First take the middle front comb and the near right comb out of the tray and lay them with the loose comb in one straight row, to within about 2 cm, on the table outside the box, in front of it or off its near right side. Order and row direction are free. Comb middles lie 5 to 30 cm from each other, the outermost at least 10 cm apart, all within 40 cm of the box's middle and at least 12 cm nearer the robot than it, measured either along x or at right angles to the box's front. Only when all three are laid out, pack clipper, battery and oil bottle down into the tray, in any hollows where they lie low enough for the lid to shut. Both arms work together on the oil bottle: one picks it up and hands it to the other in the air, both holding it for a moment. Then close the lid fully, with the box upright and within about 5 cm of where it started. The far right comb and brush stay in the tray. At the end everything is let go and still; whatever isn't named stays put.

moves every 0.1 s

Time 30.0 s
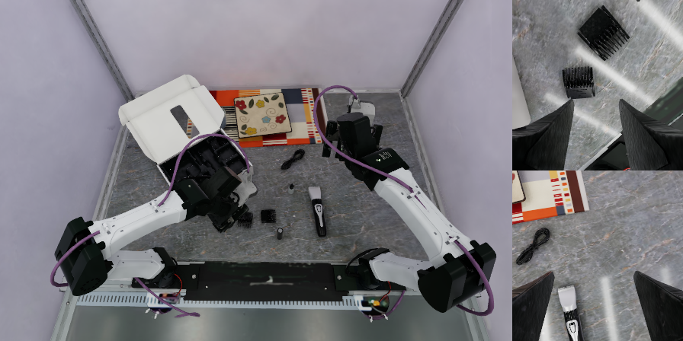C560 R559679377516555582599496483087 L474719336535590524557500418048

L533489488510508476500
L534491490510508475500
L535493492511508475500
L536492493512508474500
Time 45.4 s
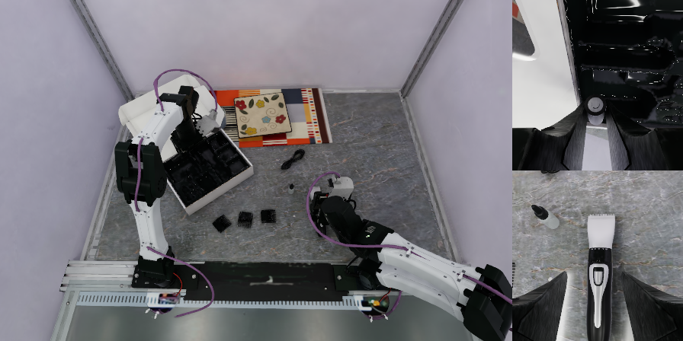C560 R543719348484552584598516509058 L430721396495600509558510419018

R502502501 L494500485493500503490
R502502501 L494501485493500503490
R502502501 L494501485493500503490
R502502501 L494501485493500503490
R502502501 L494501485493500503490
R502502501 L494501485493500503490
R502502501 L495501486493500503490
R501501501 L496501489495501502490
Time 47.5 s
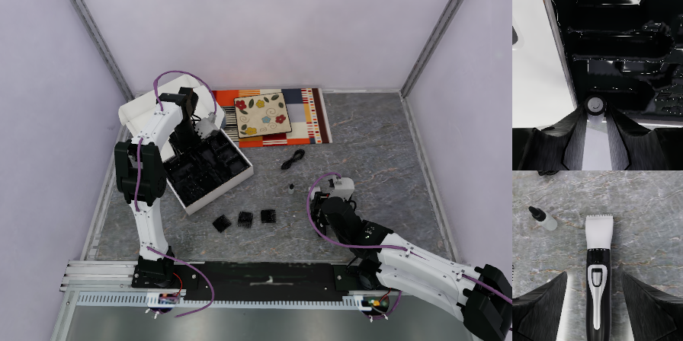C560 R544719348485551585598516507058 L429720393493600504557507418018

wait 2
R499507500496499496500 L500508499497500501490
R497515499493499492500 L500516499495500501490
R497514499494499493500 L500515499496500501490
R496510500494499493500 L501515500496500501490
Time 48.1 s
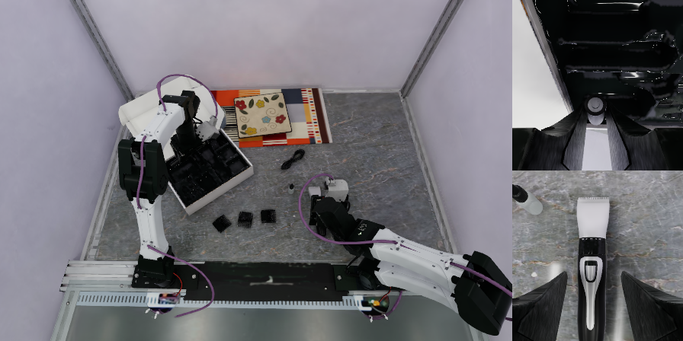C560 R544726346490559580599507507058 L429725393492600499557504418018

R495501504497500497500 L501511501497500500490
R494498506498500497500 L501512501
R494499506498500497500 L501512501497500500490
R494498506498500498500 L501510502
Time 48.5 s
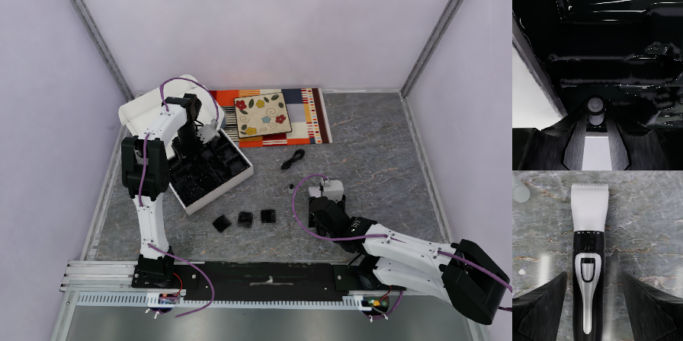C560 R545731346494564576600501507058 L429728392491599495557501418018

R493496506499500499500 L501509502498500500490
R492495507499500499500 L501509503
R493497507498500498500 L501509503499500500490
R493495506 L501506504
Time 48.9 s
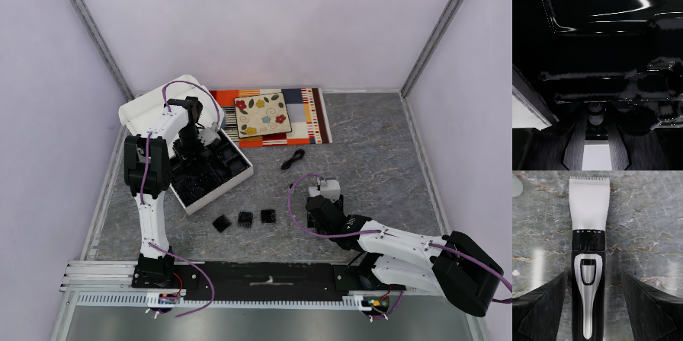C560 R544732346496567574600498507058 L428731391491599492557498418018

R493493506 L501503505
R495493505 L502501505
R495493504 L502500505
R495493504 L502499505
R495493504 L501499505
R495493504 L502499505
R495493504 L502499505
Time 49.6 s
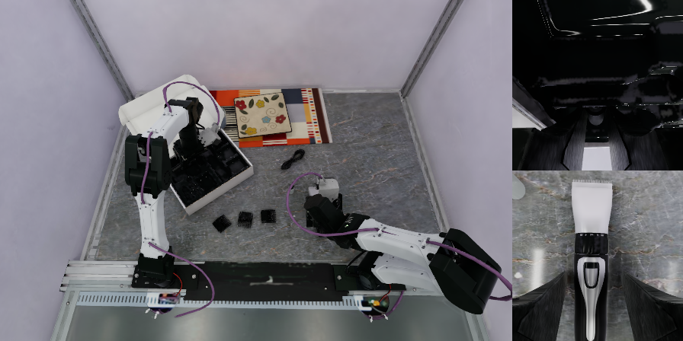C560 R544732347496567574600498507058 L428732391491599491557498418018

R496493504 L502499505
R498496502 L502500505
L501500505
R502501499 L501499505
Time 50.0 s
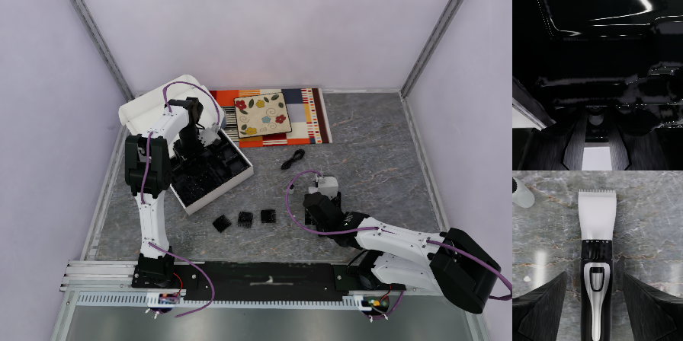C560 R543730348495566575600499507058 L428732391491599491557498418018

R502501499 L502499505
R502501499 L502499505
R502501499 L501499505
R502501499 L501499505
R502501499 L502499505
R501501499 L502499505
L502499505
L501499505
L501500505
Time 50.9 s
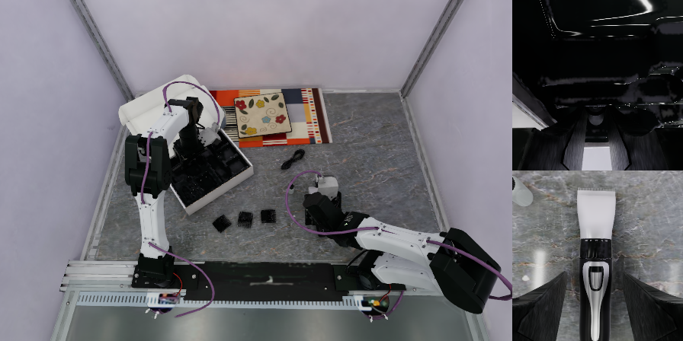C560 R543731348495566575600498507058 L428732391491599491557498418018

L501500504
L501500503
L501500503
L501500503
L501500503
R500500499500500500460 L501497503501500500514
R500500499500500500460 L501494503502500500508
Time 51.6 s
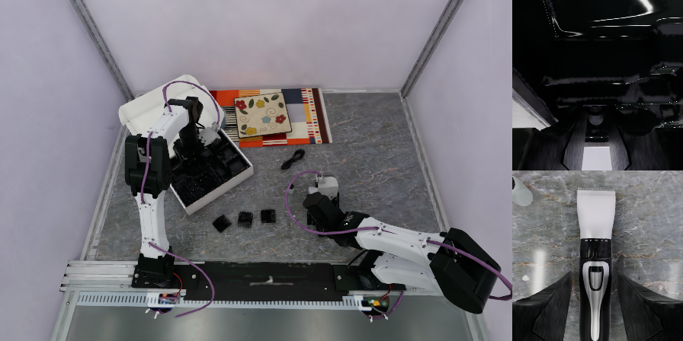C560 R543731347496566575600498507040 L429731392491599492557499418023

R500500499500500500460 L501485503505500499507
R500500500500500500467 L501476501507500499500
R500500500500500500467 L501464501510500498500
R500500500500500500467 L501452501514500498500
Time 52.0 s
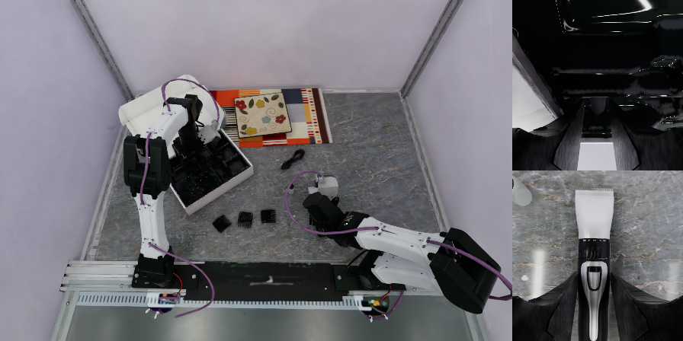C560 R543731347496566575600498507034 L429728393491600496557502418025

R500496500502500502490 L499446495515494497500
R500492500503500504490 L497447487514488497500
R499481501508500510490 L495455480511481496500
R499470501513500515490 L493463474509477495500
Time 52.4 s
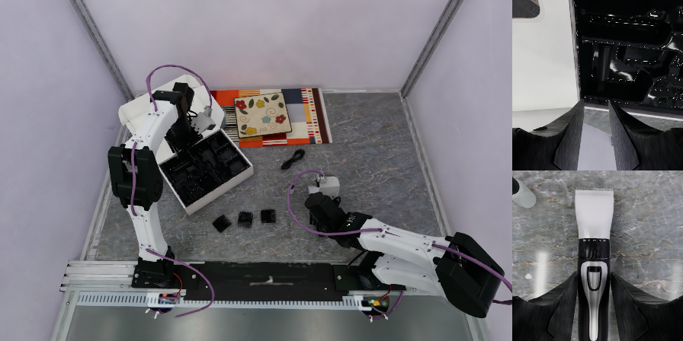C560 R543727347493564577600502508034 L428713393493599510564512424025

R491464505510499511490 L495473475507476495500
R485465507503497503490 L497479477507477494500
R481470510497497496490 L500483481507479494500
R474468512496495494490 L500488483507481494500
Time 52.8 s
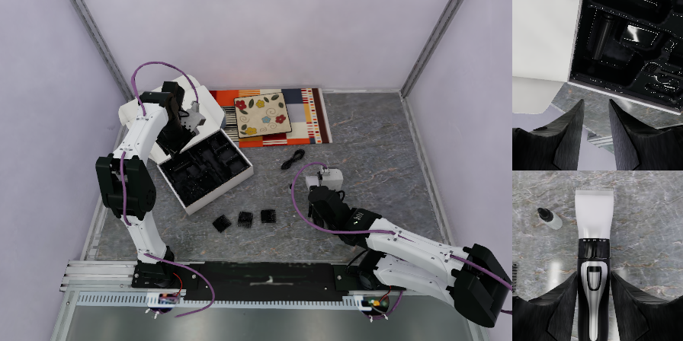C560 R540717350489559580599507508034 L425708388493599514576514437025

R472467512496494495490 L501489487508482494500
R470464512497493495490 L501490490509482494500
R477472509498494496490 L502491494509485495500
R473481510498493496490 L502492495509485495500
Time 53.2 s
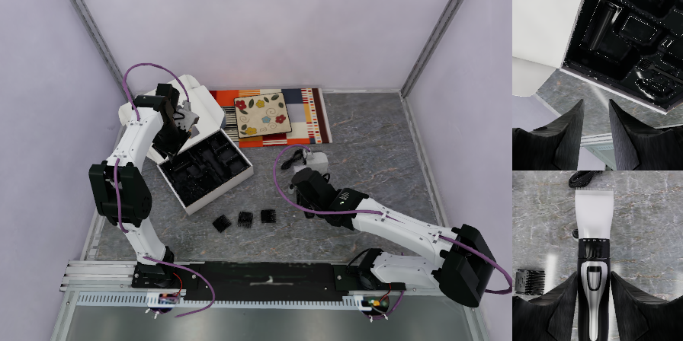C560 R531707355488563576599503513034 L424706384493598517585515450025

R471489511498492496490 L502493495510485495500
R462488516499491497490 L501493494510483495500
R466488514501492499490 L501493496510486495500
R464489515502492501490 L500492497510485495500
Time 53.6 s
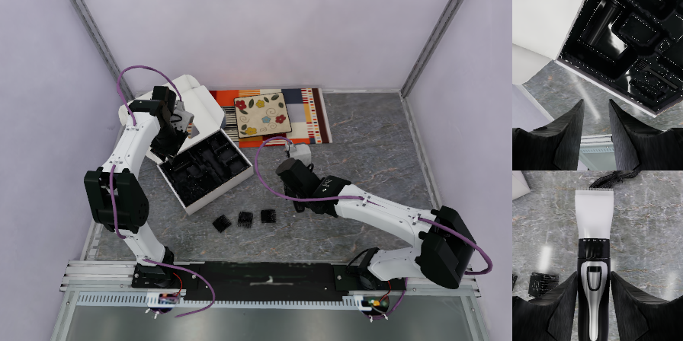C560 R522706358487567573598498519034 L424705382493598521591515461025

R462491517503492502490 L500493497511485496500
R454493521503491503490 L499494495511483495500
R459493518504491504490 L500494497510486496500
R457491519505491505490 L499492498510485496500
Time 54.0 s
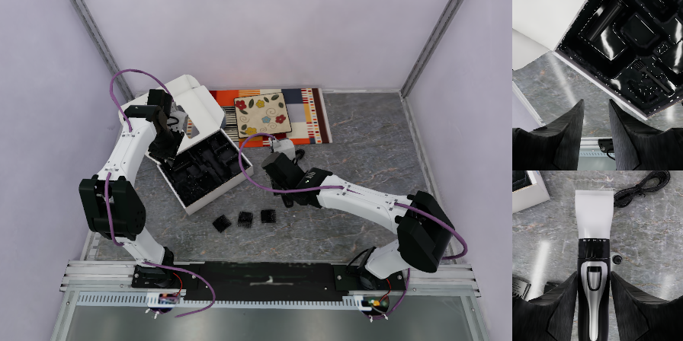C560 R512708363484569570597496526034 L423704380493596526596514474025

R455488521506491506490 L499493499510485496500
R447486526506490507490 L498494496511483496500
R454487522506491507490 L498494497510485497500
R454488520506491506490 L498493497510485497500
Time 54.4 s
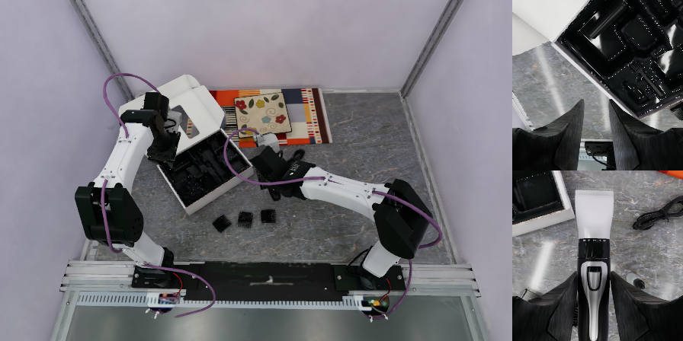C560 R502708368479569570595497531034 L423703378493595529598512485025

R454487520506490506490 L498493499511484497500
R447486524506490506490 L497495497511483497500
R455487520505491507490 L497495498510485497500
R455488519505491506490 L496493499511485498500
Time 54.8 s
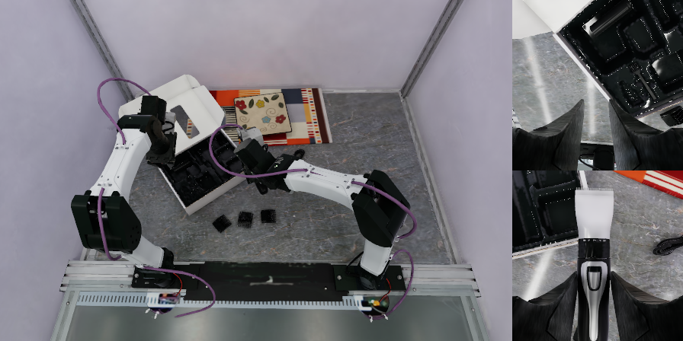C560 R490709374474568568592497538034 L423702376491594534599510499025

R454488519505490506490 L496493499511484497500
R447487523505489506490 L496494497511483497500
R456488518505491506490 L496494498510485498500
R457489516504490505490 L496494499510485498500
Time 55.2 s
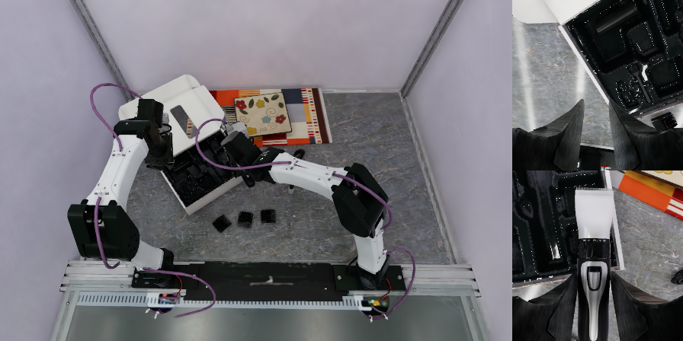C560 R479710380468567567589498545034 L422701375488592537599508511025

R456488516504490505490 L496495499510484498500
R448486520505489506490 L496496498511483497500
R457488516504491505490 L496495499510485498500
R464493511503491503490 L496495500510487498500
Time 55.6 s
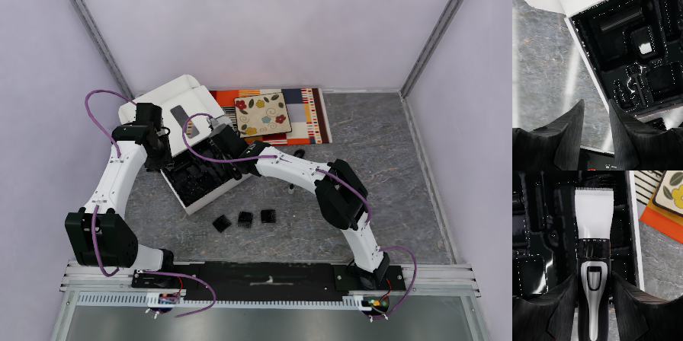C560 R467709386461565565586500551034 L421701373486591540597505523025

R469494509503492502490 L496495502509489499500
R468492510503492503490 L497497502508491499500
R470492509503493503490 L497497502507492499500
R474491506503493503490 L497497503507493499500
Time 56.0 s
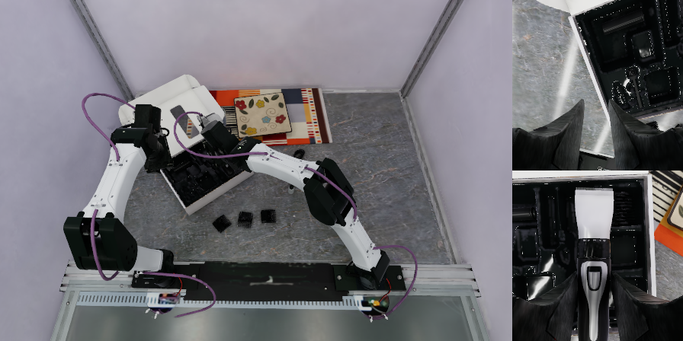C560 R461710389459565564584500554034 L421700372484590541596504528025

R478490504503494503490 L497497502507494499500
R482489502503495503490 L497497502506494500500
R484490502503496503490 L497497502506495500500
R485492502503496503490 L497496503506495500500
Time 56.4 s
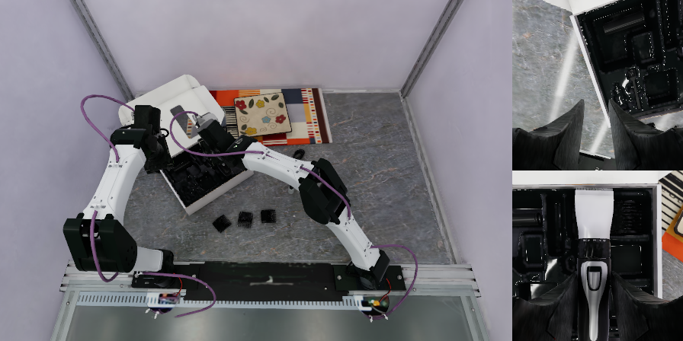C560 R457711391458565563582499557034 L420700372483589542595503531025

R485494503503497503490 L497497502506495500500
R485496503502497503490 L497496502506495500500
R485494503502497504490 L497497502506495500500
R487491501503497504490 L497497502506496500500
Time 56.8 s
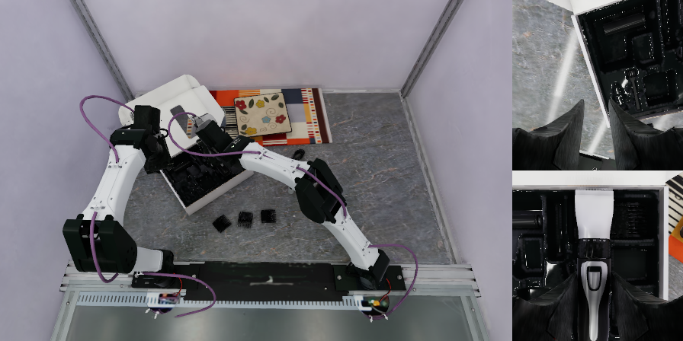C560 R456714392458566562582499557034 L420700372483589542594503533025

R489488500503497504490 L497497502506496500500
R490486501503497504490 L498497503505497500500
R489486501504497504490 L498497503505497500500
R489486501504497504490 L497497503505497500500
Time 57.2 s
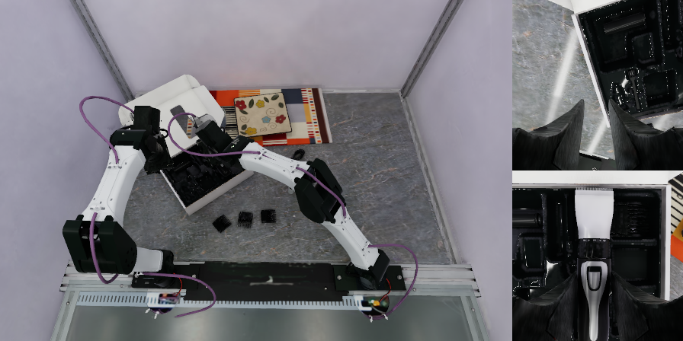C560 R456714391458567561582499558034 L420700372483589542594502533025

R489486501504498505490 L497497503505497500500
R489486501504498505490 L498497503505497500500
R489486501504498505490 L498497503505497500500
R489486501503498505490 L498498503505497500500
R489486501503498505490 L498497503505497500500
R489486501504498505490 L498497503505497500500
R489486501504498505490 L498498503505497500500
R489486501504498505490 L498498503505497500500
R489486501504498505490 L498497503505497500500
R489486501504498505490 L498497503505497500500
R490486501503498505490 L498498503505497500500
R491487502503498504490 L498497503505497500500
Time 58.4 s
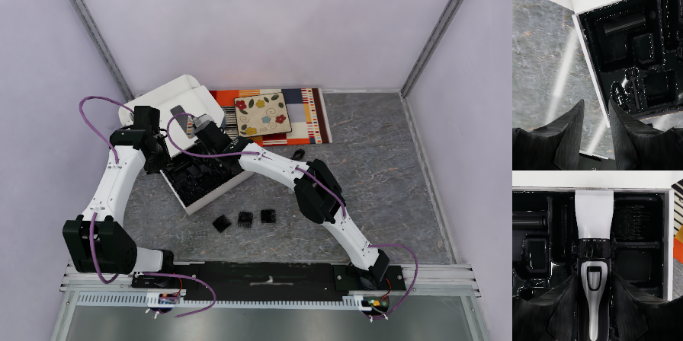C560 R454713391456565561581499559034 L420700372483589542594502533025

R495489502502499503490 L498497503505497500500
R497490503502500503490 L498497503505497500500
R497490503502500503490 L498497503505497500500
R497490503502500503490 L498497503505497500500
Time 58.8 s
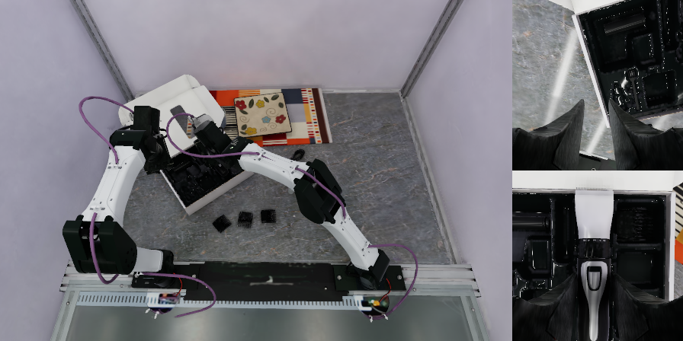C560 R454713391455565561581500559034 L420700372483589542594502534025

R497491503 L498498503505498501500
R497491502 L498498503504498501500
R498491502 L499499502
R498491502 L499500502
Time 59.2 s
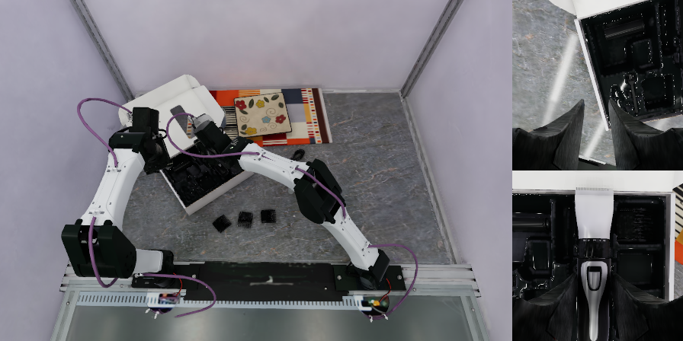C560 R454713391455565562581500559034 L420699372481587545593501536025

R498491502
R498491502
R498491502
R500499501500500500490
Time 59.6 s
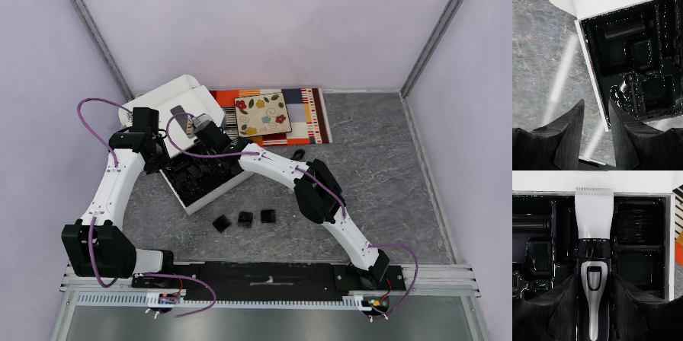C560 R454713391455564562581500559034 L420699372481587546593501536025

R501506499499500499490
R503510498498500498490
R504514497498500497490
R504517497497500496490
R505518496497500496490
R504521496497500496490
R504524497497500495490
R505527497496500495490
R505528497496500495490
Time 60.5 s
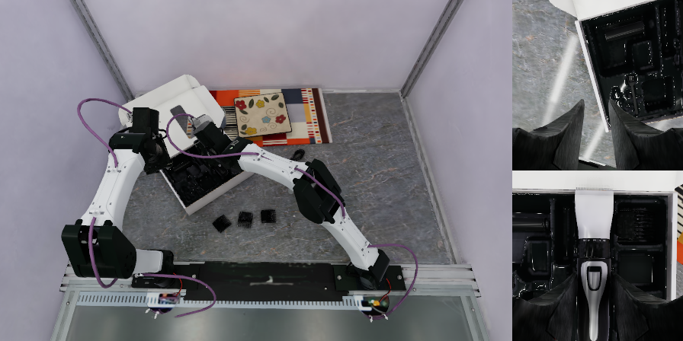C560 R454715391455565561581500559034 L419699373481587546593501536025

R504524497497500495490
R504519497497500496490
R504516497497500497490
R504515497498500497490
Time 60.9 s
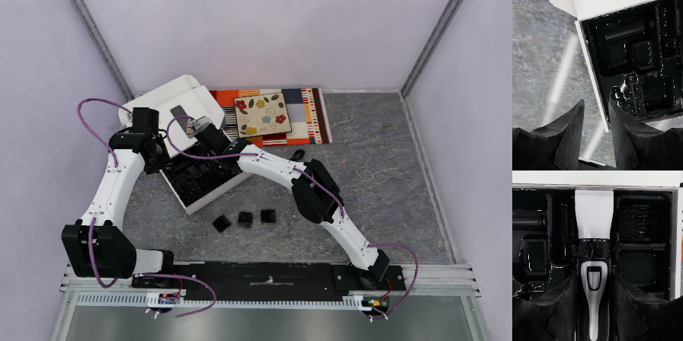C560 R454716391456566561581499559034 L419699373481587546593501536025

R504515497498500497490
R504515497498500497490
R504515497498500497490
R504515497498500497490
R504514497498500497490
R503511498498500497490
R502508499
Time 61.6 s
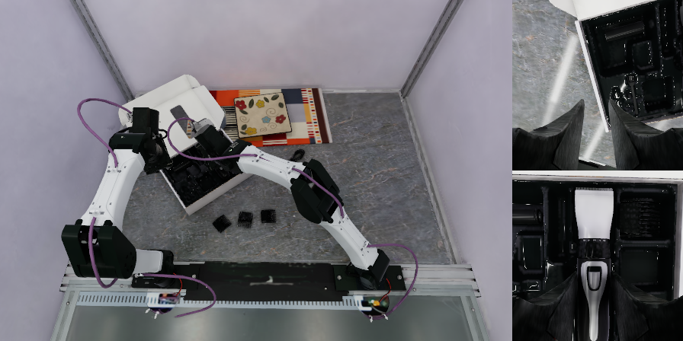C560 R454719391457567560581499559034 L419699373481587546593501536025

R502505499
R501502499
hold
hold
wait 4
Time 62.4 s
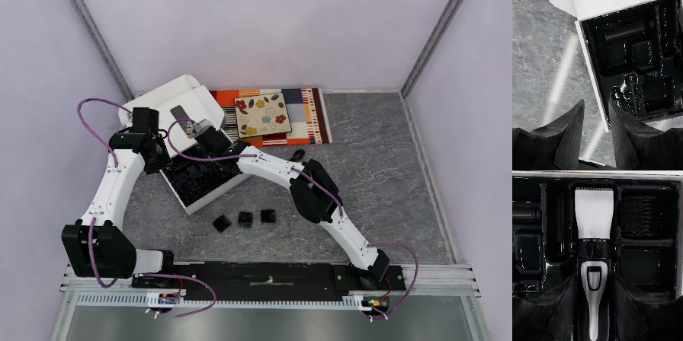C560 R454720391458568560581498559034 L419699373481587546593501536025

hold
hold
R500498500
R500498501
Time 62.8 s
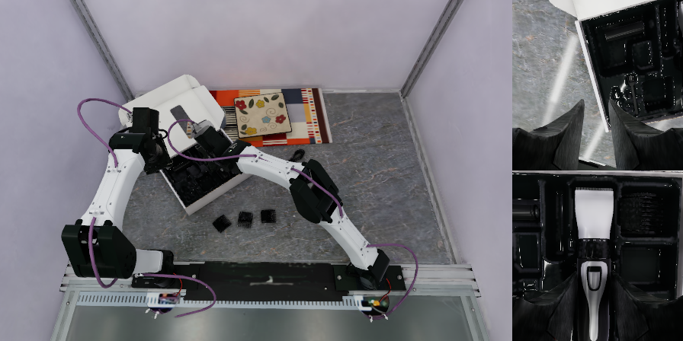C560 R455721390458569559581498559034 L419699373481587546593501536025

R500498501
R500498501
R500498501500500501514
R499498501500500501510
R500498501500500501509
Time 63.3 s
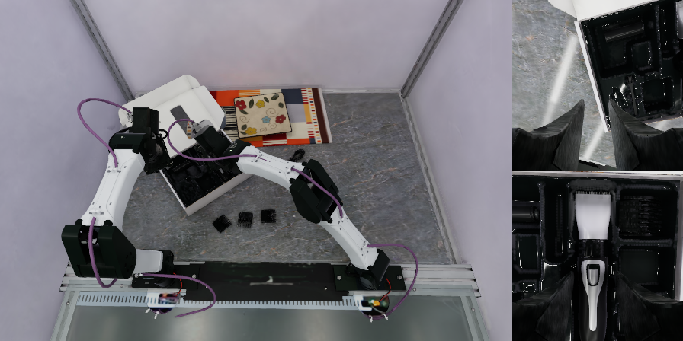C560 R455720390458569560581498559044 L419699373481587546593501536025

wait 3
R500497500
R500493500501500501500
R500480500502500503500
R501469500503500505500
R517458495499504504500
R533448489495507503500
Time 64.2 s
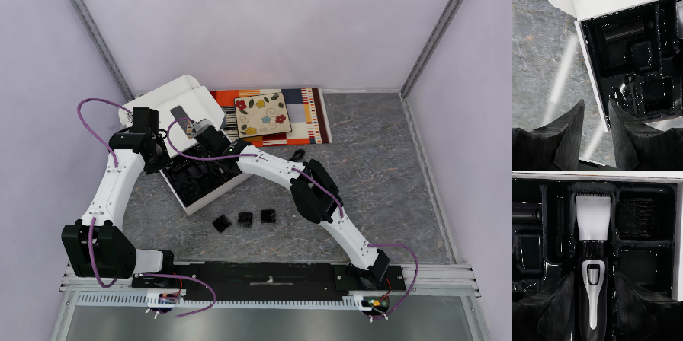C560 R455718390458568560581498559043 L419699373481587546593501536025

R546447485491511502500
R553454482488513501500
R557470484486515500500
R561492483482517497500
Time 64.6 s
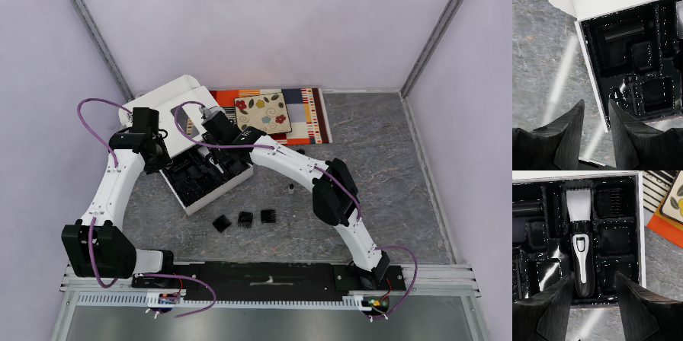C560 R464702387459569560585504553043 L419699373481587546593501536025

R562506480479518495500
R554509480481516496500
R554508479481516497500
R555504478481517498500
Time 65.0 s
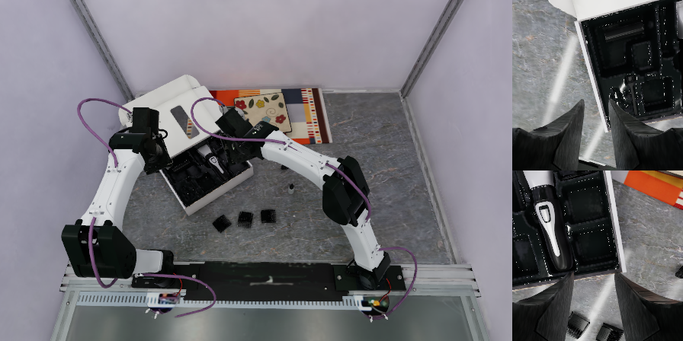C560 R479705383471581551592508539043 L419699373481587546593501536025

R549500480484515499500
R550499480484516498500
R552501478483517498500
R547503478483515498500
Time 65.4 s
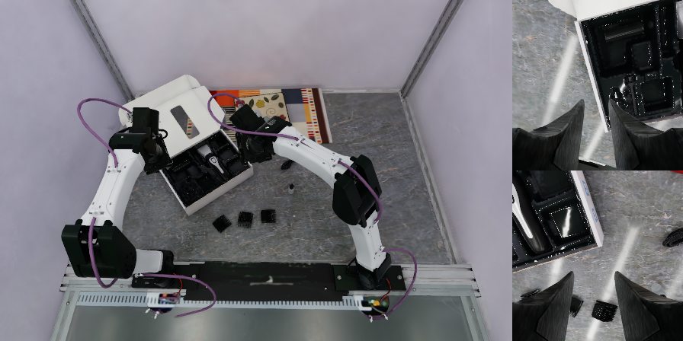C560 R490705380478587544596511525043 L419699373481587546593501536025

R551504477482517497500
R553504477481517497500
R548504476483515497500
R551504474482516497500
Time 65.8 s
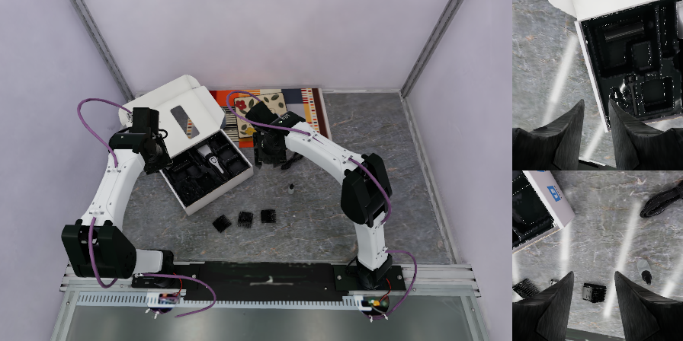C560 R501707378484592535599512513043 L419699373481587546593501536025

R551503473482516497500
R547502474483515497500
R543506476484514497500
R536509477486512498500
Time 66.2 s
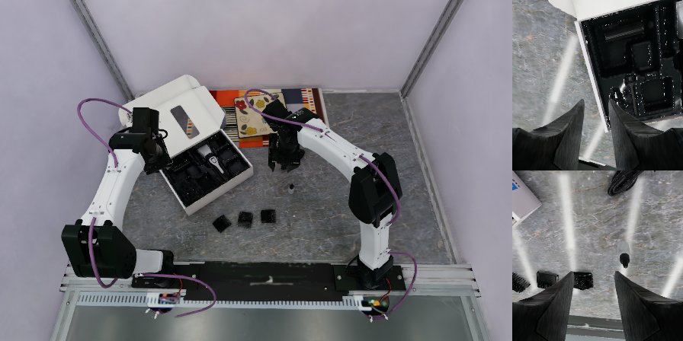C560 R513709374490597524599511498043 L419699373481587546593501536025

R531512477487510498500
R527511479489509498500
R523507482491508498500
R521503484492508499500
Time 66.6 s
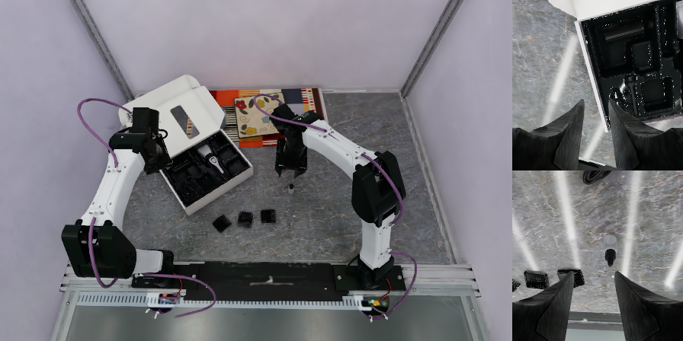C560 R518714372492598517599509492043 L419699373481587546593501536025

R517503486494507499500
R515504486495506499500
R513505487495505499500
R511506489496504499500
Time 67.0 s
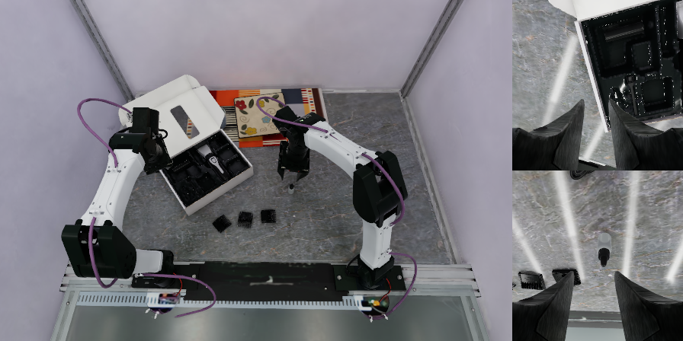C560 R520716370493599514599508490043 L419699373481587546593501536025

R510504491497504500500
R510503491497504500500
R510501491497504499500
R510499492497504499500
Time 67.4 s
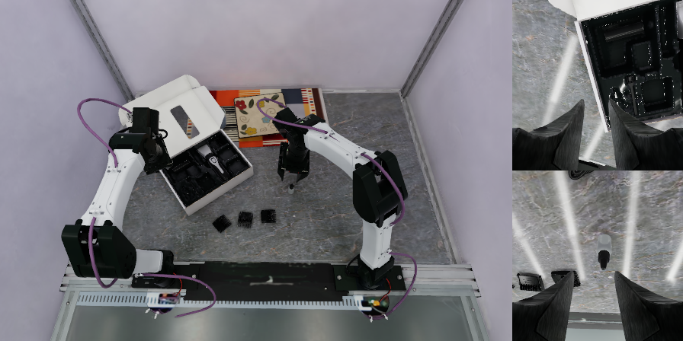C560 R520717370493599514599508490043 L419699373481587546593501536025

R510498492497504499500
R510498492497504499500
R510498492497504499500
R510498492497504499500
R510498492497504499500
R510498492497504499500
R507498492498503499500
R504499493
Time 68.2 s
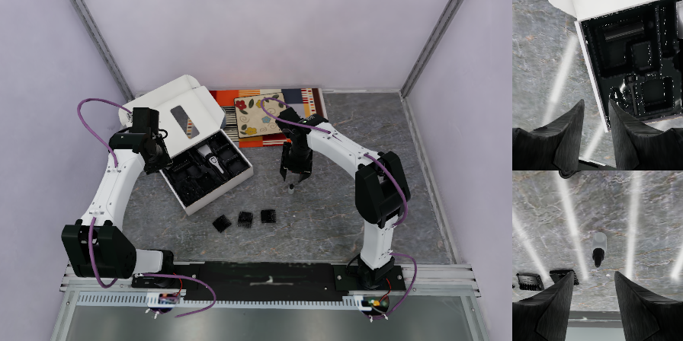C560 R522716370493599514599508486043 L419699373481587546593501536025

R503500494
R502501495
R502501495
R502501496
R502500496
R502500496
R502500496
R502500496
R502500496
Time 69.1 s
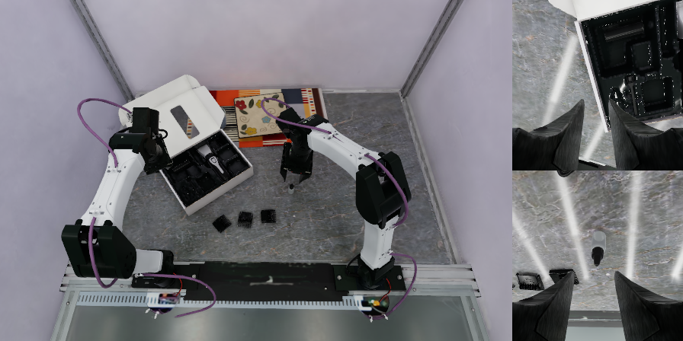C560 R522716369494599513599508486043 L419699373481587546593501536025

R502500496
R501500497
R501500497
hold
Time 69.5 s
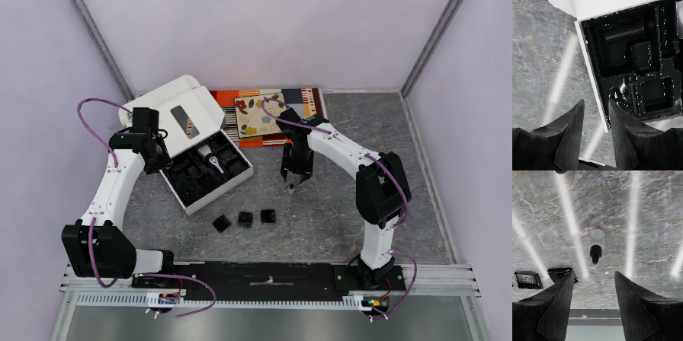C560 R523716369494599512599508486043 L419699373481587546593501536025

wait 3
R499509500497500499500
R498518500495499497500
R498525500494499496500
R498530500492499495500
R498531501492500495500
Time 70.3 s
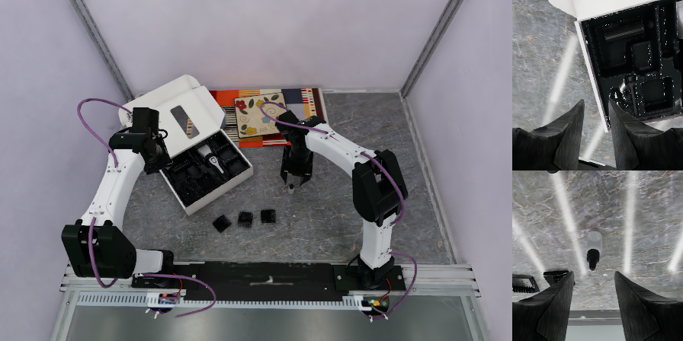C560 R523721368497600508599504485043 L419699373481587546593501536025

R498526502494500496500
R497520503495500497500
R497517504496499498500
R496516504497499498500
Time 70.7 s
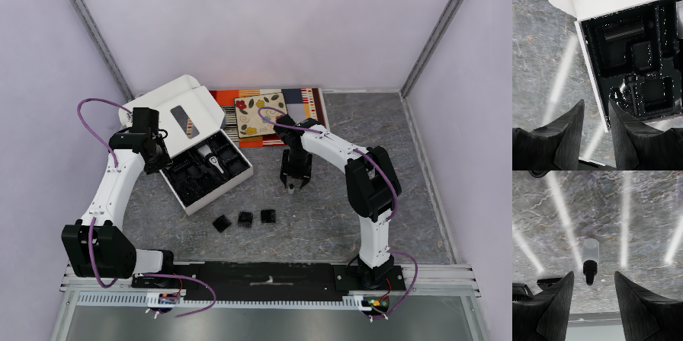C560 R524725367499600504599501485043 L419699373481587546593501536025

R496516504497499498500
R496516505497499498500
R496515505497499498500
R496513506
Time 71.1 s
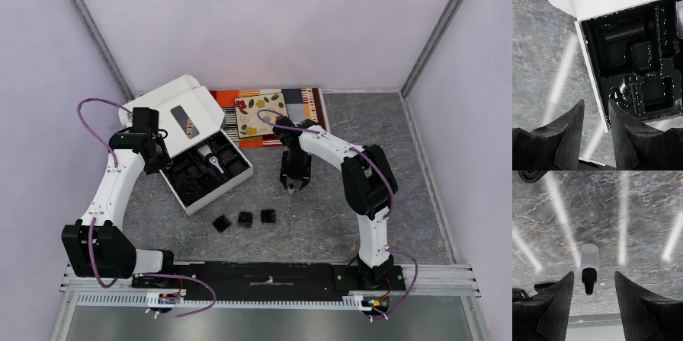C560 R524728367501600501599499485043 L419699373481587546593501536025

R496510505
R496508505
R496507505
R496507505
R496507505
R496507505
R496507505
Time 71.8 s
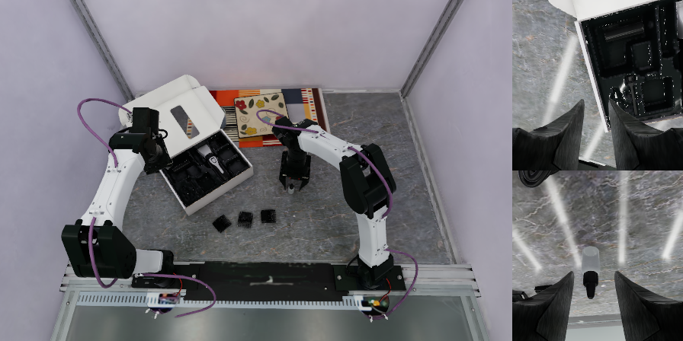C560 R523728368501600501599499485043 L419699373481587546593501536025

R497507504
R499505501
R500502500
hold
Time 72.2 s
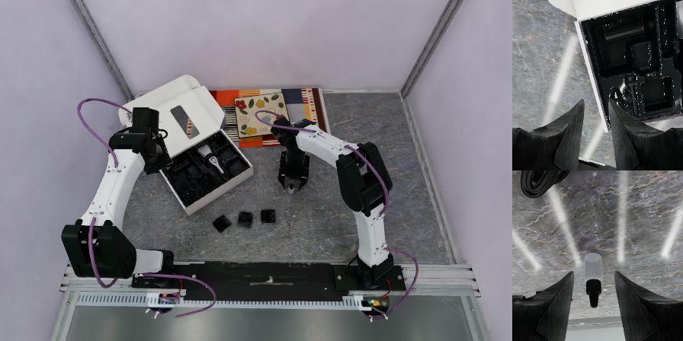C560 R523730368502600500599498485043 L419699373481587546593501536025

hold
R500500501501500500494 L500500500500500500518
R499500501501500500494 L500500500500500500518
R500500501501500500488 L500500500500500500513
